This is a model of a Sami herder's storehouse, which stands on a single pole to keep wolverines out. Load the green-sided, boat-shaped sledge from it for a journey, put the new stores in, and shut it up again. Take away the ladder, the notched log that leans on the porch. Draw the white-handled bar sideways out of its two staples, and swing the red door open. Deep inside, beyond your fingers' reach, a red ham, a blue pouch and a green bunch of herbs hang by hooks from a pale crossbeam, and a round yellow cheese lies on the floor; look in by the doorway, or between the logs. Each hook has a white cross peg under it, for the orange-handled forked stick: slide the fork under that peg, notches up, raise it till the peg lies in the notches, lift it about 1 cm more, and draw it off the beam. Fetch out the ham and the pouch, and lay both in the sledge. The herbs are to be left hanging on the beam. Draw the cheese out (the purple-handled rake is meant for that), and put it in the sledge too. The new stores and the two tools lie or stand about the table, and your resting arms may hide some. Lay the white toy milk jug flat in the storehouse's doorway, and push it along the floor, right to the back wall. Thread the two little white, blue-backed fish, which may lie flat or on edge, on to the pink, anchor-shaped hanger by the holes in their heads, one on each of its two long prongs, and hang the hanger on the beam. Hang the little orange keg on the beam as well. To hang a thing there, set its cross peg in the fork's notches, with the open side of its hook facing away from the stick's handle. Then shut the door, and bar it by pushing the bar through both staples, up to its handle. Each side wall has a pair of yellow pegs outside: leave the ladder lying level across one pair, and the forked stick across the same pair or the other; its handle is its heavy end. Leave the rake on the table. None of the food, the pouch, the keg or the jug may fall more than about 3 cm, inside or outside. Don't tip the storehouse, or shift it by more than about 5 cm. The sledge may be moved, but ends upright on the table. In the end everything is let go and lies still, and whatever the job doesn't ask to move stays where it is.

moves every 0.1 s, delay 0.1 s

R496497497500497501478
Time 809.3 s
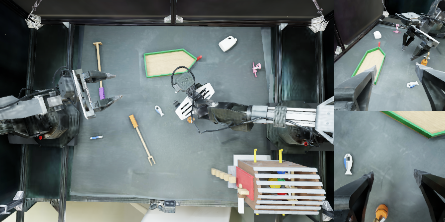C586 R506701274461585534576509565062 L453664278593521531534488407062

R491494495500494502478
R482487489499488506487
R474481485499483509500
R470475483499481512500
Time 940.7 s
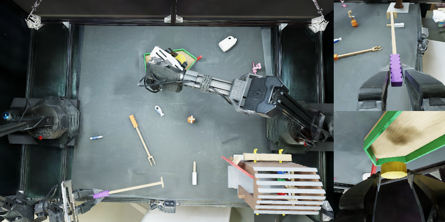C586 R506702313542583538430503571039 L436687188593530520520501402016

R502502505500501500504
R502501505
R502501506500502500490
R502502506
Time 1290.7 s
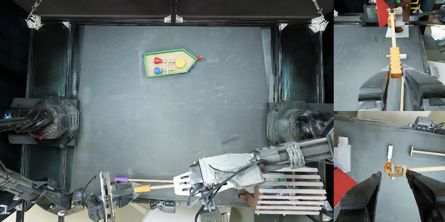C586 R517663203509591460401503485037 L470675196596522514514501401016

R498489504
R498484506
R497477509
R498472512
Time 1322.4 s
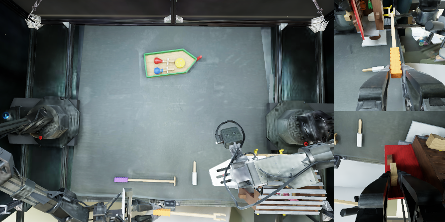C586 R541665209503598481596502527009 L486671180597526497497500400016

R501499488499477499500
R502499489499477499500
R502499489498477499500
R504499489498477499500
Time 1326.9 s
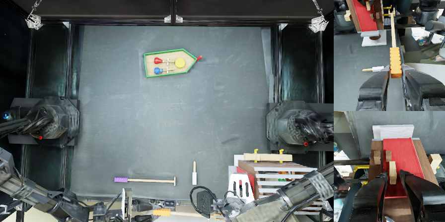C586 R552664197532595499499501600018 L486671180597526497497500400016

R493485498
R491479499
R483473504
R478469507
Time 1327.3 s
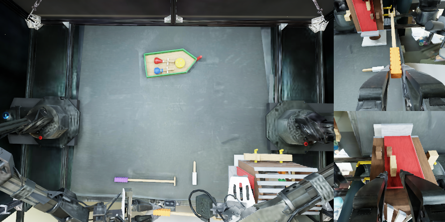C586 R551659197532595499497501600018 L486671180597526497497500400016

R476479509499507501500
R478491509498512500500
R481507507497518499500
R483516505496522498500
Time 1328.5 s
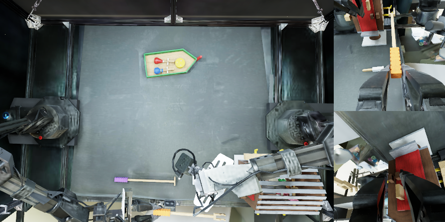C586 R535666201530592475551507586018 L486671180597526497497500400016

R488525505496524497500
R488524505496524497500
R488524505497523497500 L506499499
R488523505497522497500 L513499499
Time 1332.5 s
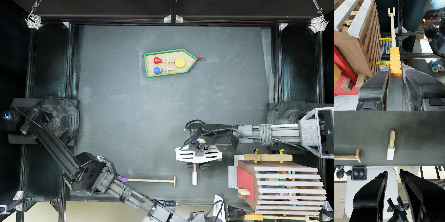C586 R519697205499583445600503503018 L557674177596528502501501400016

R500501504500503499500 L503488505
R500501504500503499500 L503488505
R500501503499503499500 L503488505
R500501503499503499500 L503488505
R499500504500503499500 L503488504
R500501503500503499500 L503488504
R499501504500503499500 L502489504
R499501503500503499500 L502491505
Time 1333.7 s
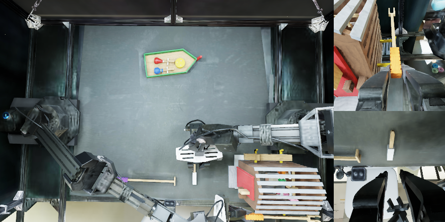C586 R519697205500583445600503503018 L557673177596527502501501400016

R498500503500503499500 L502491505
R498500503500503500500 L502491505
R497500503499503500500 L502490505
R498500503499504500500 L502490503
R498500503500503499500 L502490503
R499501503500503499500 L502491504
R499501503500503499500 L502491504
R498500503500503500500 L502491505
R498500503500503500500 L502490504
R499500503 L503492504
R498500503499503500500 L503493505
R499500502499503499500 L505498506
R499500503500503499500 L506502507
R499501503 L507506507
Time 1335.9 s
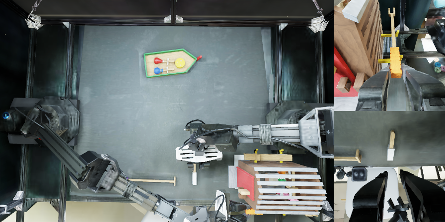C586 R519697206499583445600503503018 L560679178596527502501501400016

R500500502 L505501504
L503499503
R500500503 L502498502
R500500503 L502499502
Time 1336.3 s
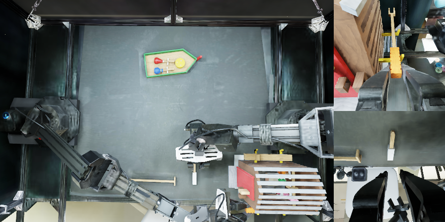C586 R519697206499583445600503503018 L561681179596527502502501400016

R500500503 L502498502
L502498502
R500500502 L502498502
R499499503 L502498502
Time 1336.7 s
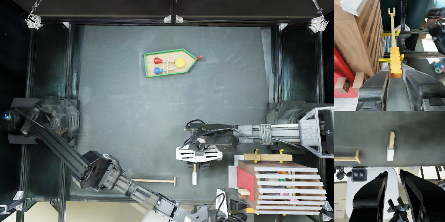C586 R519697206499583445600503503018 L561681179596526502502500400016

R499499502 L501497502
R499499501 L501498502
L501498503
L501498503
L501499503
R499499501 L501497502
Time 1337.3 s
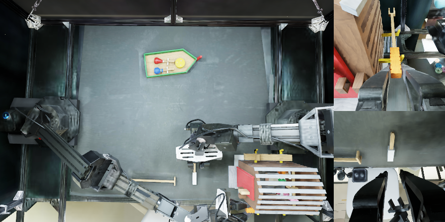C586 R519698206499584445600503502018 L561681179597526502502501400016

R500499501 L501498502
R499498502 L501498503
R500499501 L501498503
L501498502
L501499503
L501498503
L501498502
R499498500 L501499503
L501498503
hold
L501497503
L501498503
L501498502
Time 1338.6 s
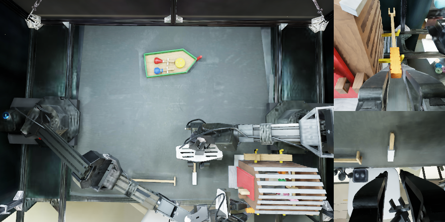C586 R519698206499583445600502501018 L561681179597526502502501400016

hold
L501498501
L501498502
R500500501500500500518 L501498502499499500514
R500500501500500500518 L501498502499499500508
R500500500500500500510 L501498502500500500505
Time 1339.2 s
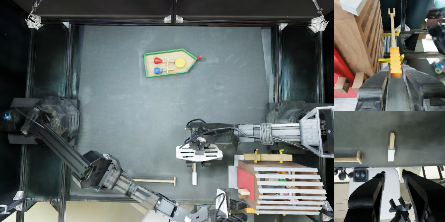C586 R519697206498583445600502501030 L561682179596527502502500400021

L501494501
L501493501
L501493501
L501493500
L501494500
L501493500
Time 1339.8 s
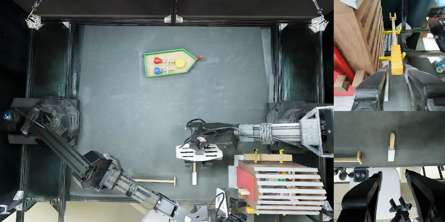C586 R518697206498583445600502500035 L561682179596527503502501400023

L501493501
L501493500
L501485501498500498500
L501478500498500497500
L501469502497500496500
L501462502497500495500
R500502497 L499456500497500494500
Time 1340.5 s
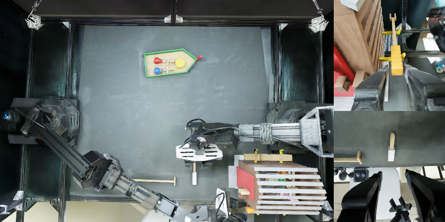C586 R518697206498583445600502500035 L561682179596527503502501400023

R500504495499500500500 L497449500496500493500
R500509488498501499500 L484446498496500494500
R500513482497500499500 L472452495497501495500
R502513485 L476461495499501496500
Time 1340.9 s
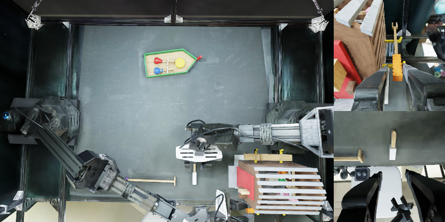C586 R518698205497582443600503499035 L559674180597524503504498400023

R502515486498500499500 L472464492500502497500
R502516485 L467467491
R503516485498500499500 L469466492
R503516484 L467464492499498499500
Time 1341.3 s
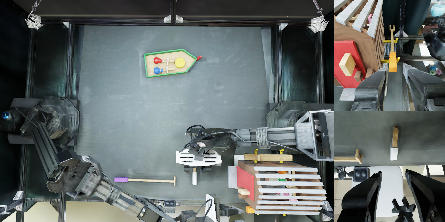C586 R518701200496581441600503498035 L549668178597523502503498400023

R502516484498500498500 L463468493498496501500
R502516486 L465468496498495501500
R502516488498499498500 L463468495498495502500
R502515490 L462469497498493503500
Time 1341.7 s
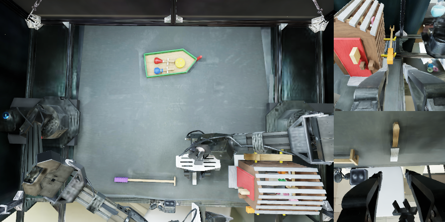C586 R518704195496580440600503497035 L538661175596526507508498400023

R502514492 L463471497498493503500
R502514493 L462471496498493504500
R502514494 L460471496498492504500
R502513495 L463472498498493504500
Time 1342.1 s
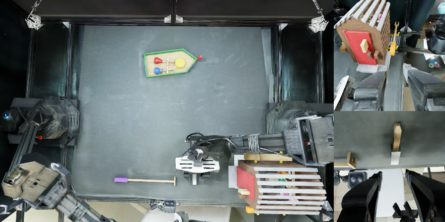C586 R518707193496579439600502497035 L526655174594531516517499401023

R502513495 L462471496498493504500
R502513495 L463470497497493503500
R502513495 L466469498497493502500
R502510496 L476474498497496501500
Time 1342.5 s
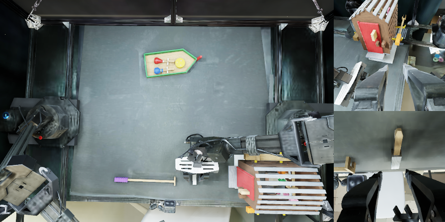C586 R518709192496579439600502497035 L514650173590537525526501404023

R502510496 L480477499498496501500
R503509496 L482478500498496501500
R502509496 L483479501498496500500
R502509497 L483481498498498500500
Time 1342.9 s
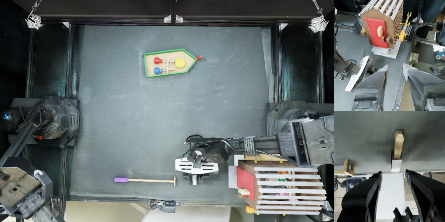C586 R518710191496579439600502497035 L508647172587539529532501405023

R502508497 L486481498498499500500
R502508498 L488481499497499500500
R502508498 L489481499497499499500
R503508497 L490481500497498499500
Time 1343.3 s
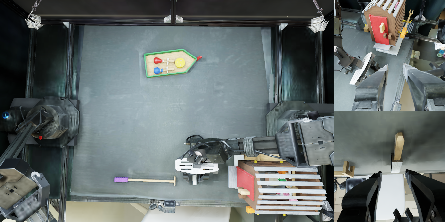C586 R518711191496579439600502497035 L503645171585541532534502406023

R503508497 L490483499
R503507498 L492484500
R503507498 L495487499
R503507498 L497487501
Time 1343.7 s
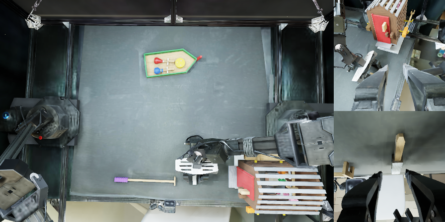C586 R518712190496579439600502497035 L501643171584542533536502407023

R503507498 L498488501
R502506499 L498488501
R503506498 L498488501
R502504499 L497488501
R502504499 L498488501
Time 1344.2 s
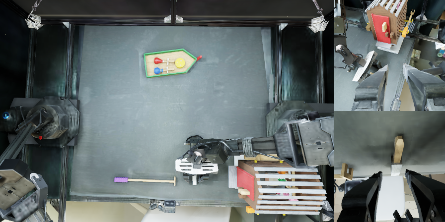C586 R518712190497579439600502497035 L501643171584542533536501407023

R501504499 L498491501
R501504499 L498492501
R501504499 L498493501
R501503499 L498491501
R501503499 L498493501
R501503499 L498494500
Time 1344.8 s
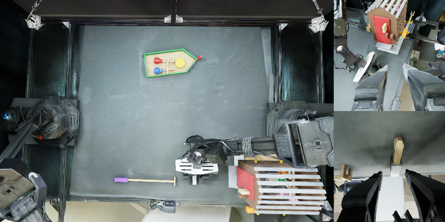C586 R518713190497579439600502497035 L501642171585542533536501407023

L498493500
L498494500
L499493500
L499494500
L499494500
L498494500
L498493501
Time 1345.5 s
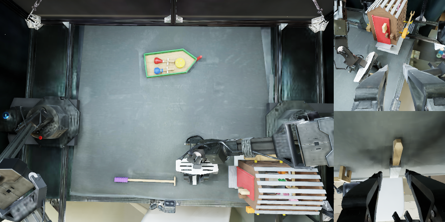C586 R518713190498579439600501498035 L501642171585542533536501407023

L499493500
L499494500
L498493501
L499494500
L498494500
L498493500
L498493501
R500500500500500500465 L499494500
R500500500500500500465 L499494500
R500499500500500501478 L498493501
R500500500500500500487 L499494500
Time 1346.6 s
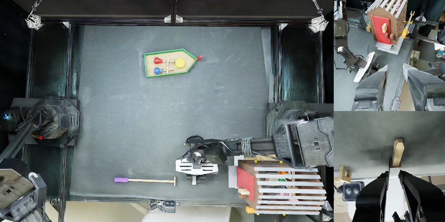C586 R518713190498579439600501498013 L501642171585542533536501407023

R501500500500501500487 L498494500
R501500500500501500487 L499494500
L499494500
L499494500
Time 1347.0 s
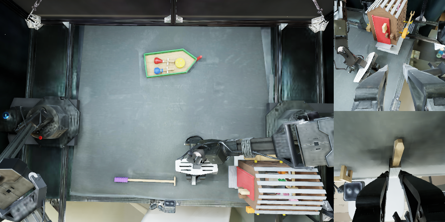C586 R518713190497579439600502497013 L501642171585542533536501407023

R502500501 L498494500
L499494500
L499494500
L498493500
R501494501 L498493500
R502490501 L499493500
R501478500 L499494500
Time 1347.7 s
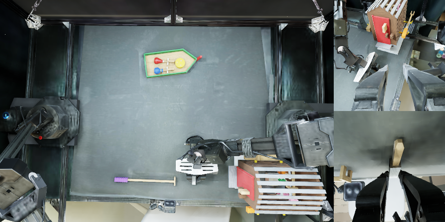C586 R518713190497579439600502497013 L501642171585542533536501407023

R500468499500500499490 L499493500
R504464495500500493490 L498493501
R506463490500499489490 L498494500
R508465486500498485490 L499494500
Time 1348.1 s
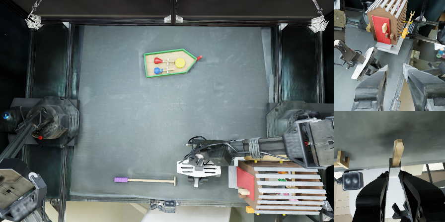C586 R520706190500579439600497496013 L501642171585542533536501407023

R509467484500498482490 L498493501
R511469483500498480490 L499494500
R512473483500498479490 L499494500
R512477484501498479490 L498493501
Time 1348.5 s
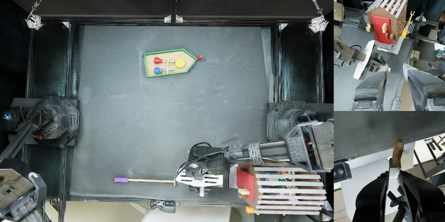C586 R524694184520577439596473498013 L501642171585542533536501407023

R512479483501498478490 L498493501
R512480483501498478490 L499494500
R513481482500498478490 L499494500
R512481483500499478490 L499494500
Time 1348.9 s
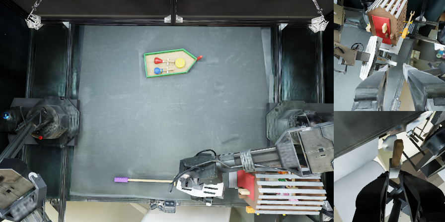C586 R528687179541569441586448499013 L501642171585542533536501407023

R512482483500499478490 L499493500
R512483482500499478490 L499494500
R512485482501499477490 L499494500
R512486482501499477490 L499494500
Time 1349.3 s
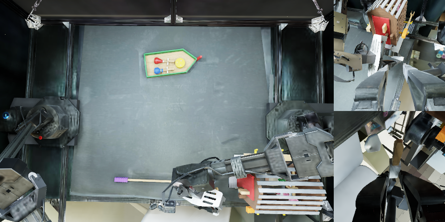C586 R533681173558556442569428499013 L501642171585542533536500407023

R512486483500499477490 L499495500
R512488483500499477490 L499496500
R512488483500499478490 L499495500
R512490483500499477490 L499496500
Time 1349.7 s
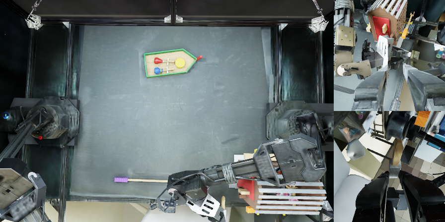C586 R537678167572539443547412499013 L501641171585542533536500407023

R512490483500499477490 L499496500
R512492483500499477490 L499496500
R512493483500499477490 L499496500
R513495485500498480490 L499496500
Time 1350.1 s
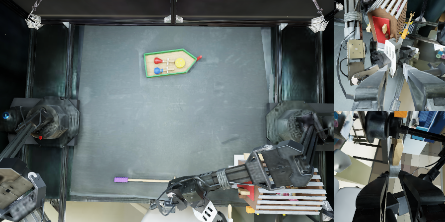C586 R542676161580519443522402499013 L501641171585542533536500407023

R513496489500498482490 L499497500
R514498497501499488490
R514500504501500492490
R511499505501500496490
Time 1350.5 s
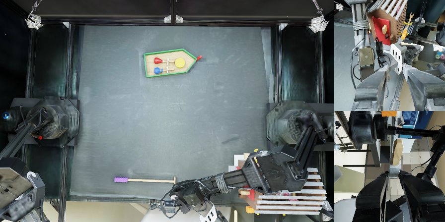C586 R546675158583505445506400500013 L501640171585541532536499407023

R507496507
R504494508
R503494509
R502494510
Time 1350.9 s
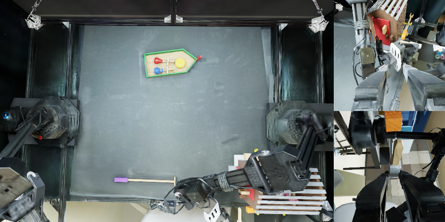C586 R550677160584502445502400498013 L501640171585541532536499407023

R500494511
R499494511
R499494509
R499493506
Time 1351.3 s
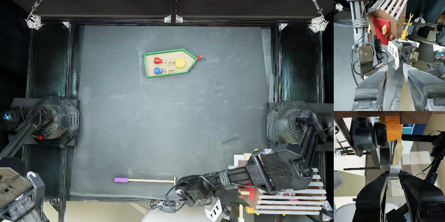C586 R551677162584503445502400498013 L501640171585541532536499407023

R498493504
R498494504
R498493503
R498493503
R498493503
R498493503
R497494503
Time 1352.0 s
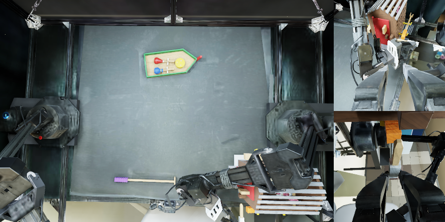C586 R551677163584503445502400498013 L500640171585541532536499407023

R498495503
R498497502
R499498501
R499498501
